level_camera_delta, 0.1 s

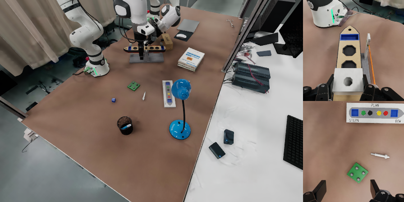R -70 567 795, 0 100 0, 5 0 -100, 78. L -53 680 1130, -71 71 -2, -2 0 100, 49. Camera 849, -1 81 59, 100 1 0

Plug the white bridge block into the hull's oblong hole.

R500500500500500500499 L500504497501498499460
